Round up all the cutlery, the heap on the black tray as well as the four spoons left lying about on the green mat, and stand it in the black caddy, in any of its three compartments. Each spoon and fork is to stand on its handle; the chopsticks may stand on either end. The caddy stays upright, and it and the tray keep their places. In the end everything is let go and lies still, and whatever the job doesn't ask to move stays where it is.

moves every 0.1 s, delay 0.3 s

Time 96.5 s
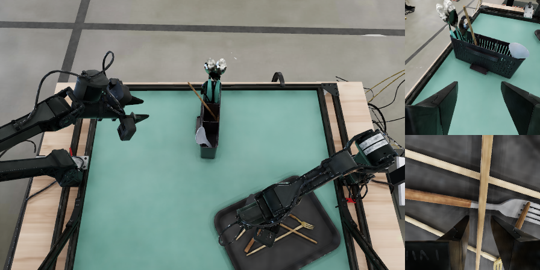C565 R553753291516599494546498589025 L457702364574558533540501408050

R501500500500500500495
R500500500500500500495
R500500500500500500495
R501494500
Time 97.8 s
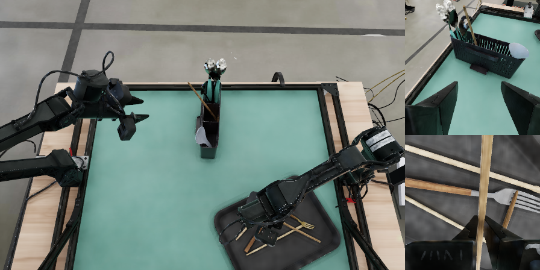C565 R553744291516599494547498588006 L457702364574558533540501408050

hold
hold
hold
hold
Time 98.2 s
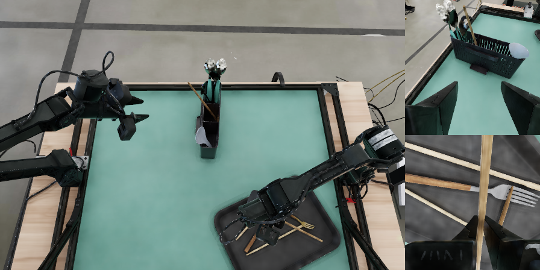C565 R554742291516599494547498588006 L457702364574558533540501408050

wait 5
R495498501499500502495
R481495507498500508495
R462490516497499515495
R444481528497498523495
R432472542499497529495
R427460557503498534495
R429449572509499536495
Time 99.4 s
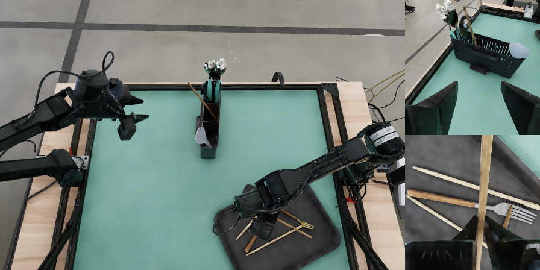C565 R544739295502599490546508588006 L457702364574558533540501408050

R436439585515501536495
R448429595520504535495
R465423600524506533495
R482423597526507528495
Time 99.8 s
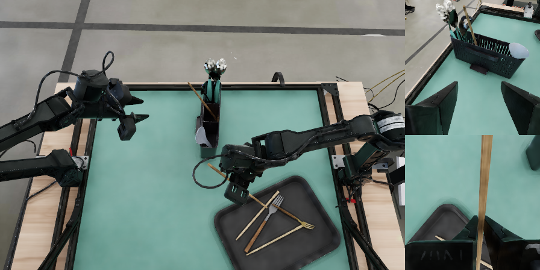C565 R516721319457590495536522591006 L457702364574558533540501408050

R496426587526508523495
R506436572524509517495
R510451554519508512495
R507469531511505507495
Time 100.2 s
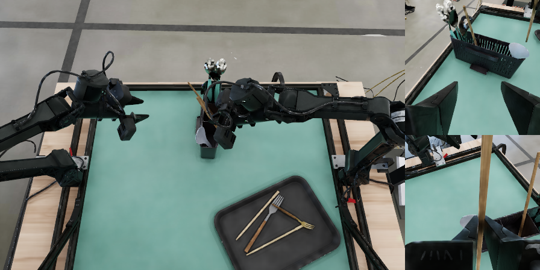C565 R504691357424561525536507593006 L457702364574558533540501408050

R503488512504502502495
R501498503
hold
hold
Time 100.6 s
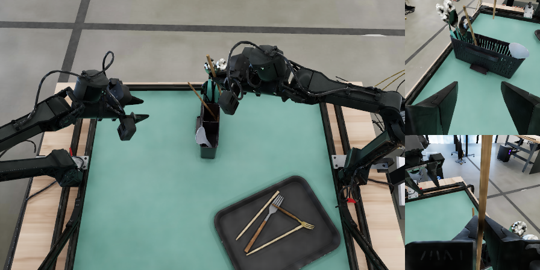C565 R506674376420541543544493589006 L457702364574558533540501408050

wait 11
R496503502
R492508504
R489510505
R489510505
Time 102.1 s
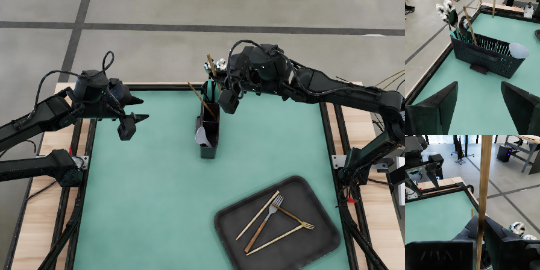C565 R506674376420541543544493589006 L457702364574558533540501408050

R490509505
R490509505
R491509504
R492510503
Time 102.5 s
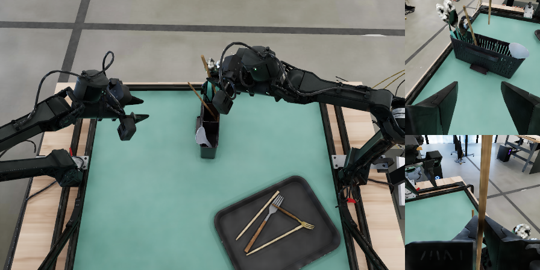C565 R502678378420541543544493589006 L457702364574558533540501408050

R493512503
R494515503
R494514503
R496509501
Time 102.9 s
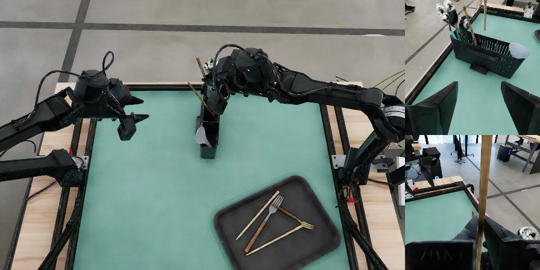C565 R499682380420541543544493589006 L457702364574558533540501408050

R499509500
R500514499
R500517500
R500516500
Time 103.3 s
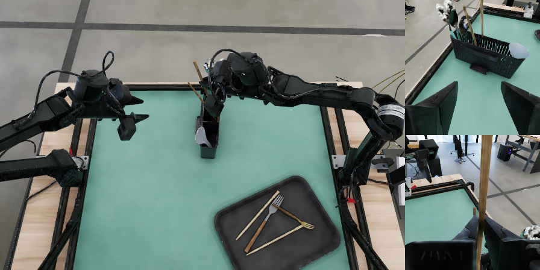C565 R497687380420541543544493589006 L457702364574558533540501408050

R501515500
R501515500
R500516500
R500516500
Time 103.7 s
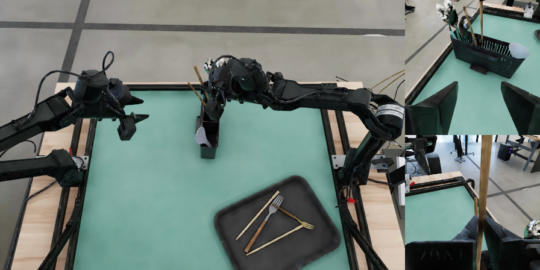C565 R498692380420541543544493589006 L457702364574558533540501408050

R500515500
R500516500
R501516500
R500516499
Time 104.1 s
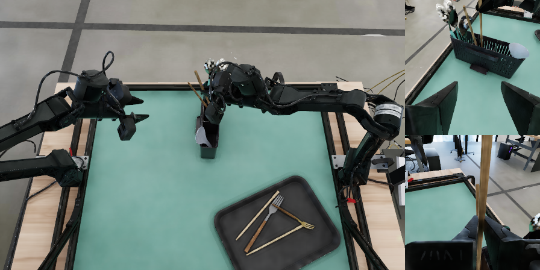C565 R498698380420541543544493589006 L457702364574558533540501408050

R500516500
R500516500
R501516500
R501515499
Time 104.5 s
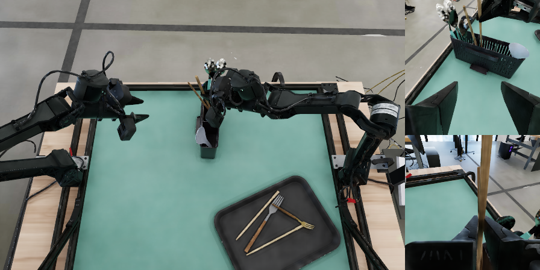C565 R498704380420541543544493589006 L457702364574558533540501408050

R500509500
R500506500
R501505500
R500504499500500500514
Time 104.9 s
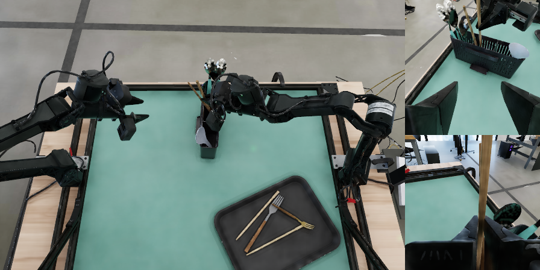C565 R499710380420541543544493589006 L457702364574558533540501408050

R500502500500500500512
R500500499500500500509
hold
hold
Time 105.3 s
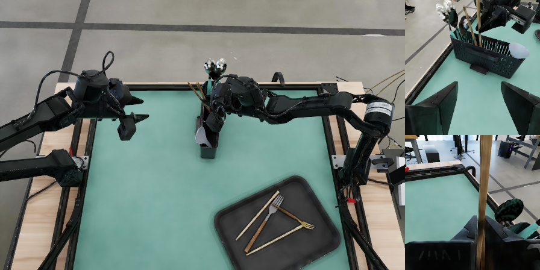C565 R499711380420541543544493589012 L457702364574558533540501408050

hold
R504497498
R509495496
R511493494
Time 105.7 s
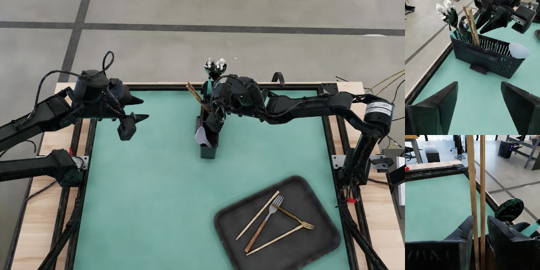C565 R499711380420541543544493589017 L457702364574558533540501408050

R511492494
R511493494
R511493494
R511492494
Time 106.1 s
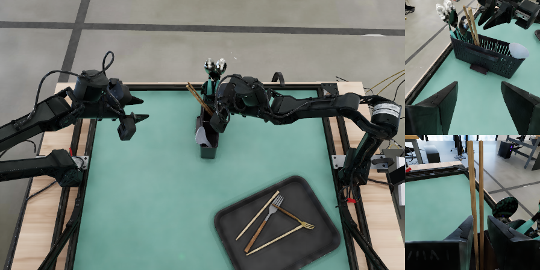C565 R502709379420541543544493589017 L457702364574558533540501408050

R511492494
R507496496
R502498499
R500500500
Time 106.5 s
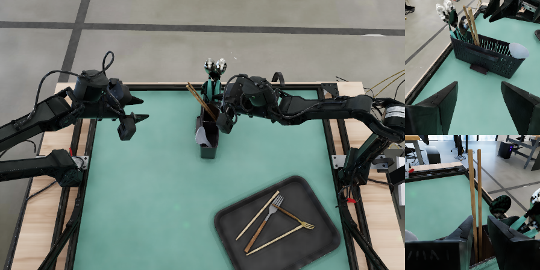C565 R507705376420541543544493590017 L457702364574558533540501408050

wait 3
R500501497501499499500
R498504490502497497500
R498509480504494494500
R498513470506490490500
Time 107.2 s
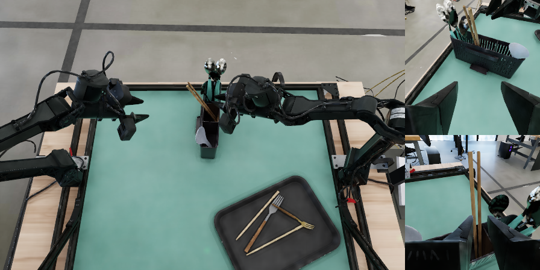C565 R508705376420541543544493590017 L457702364574558533540501408050

R498517461508486487500
R500519453510482485500
R504522447512479483500
R509525441514476481500
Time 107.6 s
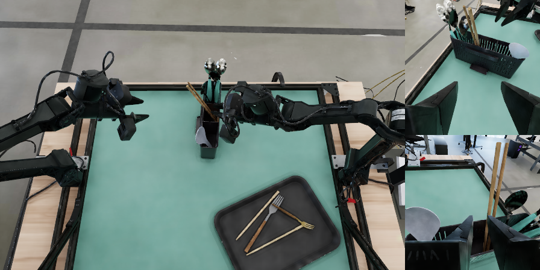C565 R507708366420547537533483593017 L457702364574558533540501408050

R514525437515472481500
R520526435517470480500
R526526435519467480500
R533526436520464481500
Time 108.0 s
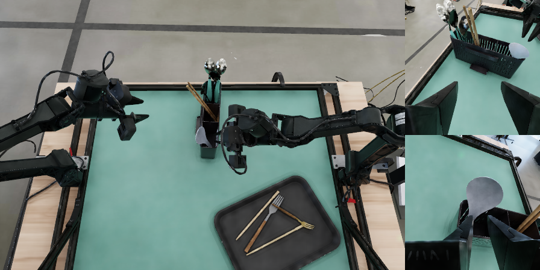C565 R509717344423561521497463593017 L457702364574558533540501408050

R539524440520462481500
R545523444521461482500
R549521449521460483500
R552520456520459484500
